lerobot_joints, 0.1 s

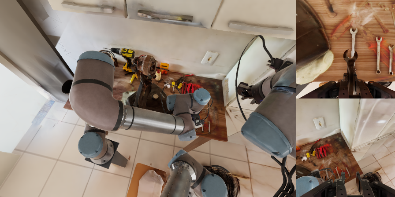R joints 66 -131 103 -90 -90 -183, 310 -296 497, 43 -19 -88, -35 -94 3, 27. L joints 23 -72 107 -124 -89 -252, 341 -151 98, 1 1 -100, 9 -100 -1, 15. Camera -42 -6 911, 49 15 -86, 31 -95 1
{"right_j1.pos": 65.8, "right_j2.pos": -131.2, "right_j3.pos": 103.1, "right_j4.pos": -90.4, "right_j5.pos": -89.9, "right_j6.pos": -183.5, "right_grip.pos": 31, "left_j1.pos": 23.1, "left_j2.pos": -72.4, "left_j3.pos": 106.6, "left_j4.pos": -124.4, "left_j5.pos": -89.4, "left_j6.pos": -251.5, "left_grip.pos": 17}

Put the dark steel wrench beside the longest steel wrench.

{"right_j1.pos": 65.8, "right_j2.pos": -131.2, "right_j3.pos": 103.1, "right_j4.pos": -90.4, "right_j5.pos": -89.9, "right_j6.pos": -183.5, "right_grip.pos": 31, "left_j1.pos": 26.1, "left_j2.pos": -60.1, "left_j3.pos": 95.2, "left_j4.pos": -125.4, "left_j5.pos": -89.4, "left_j6.pos": -248.6, "left_grip.pos": 0}
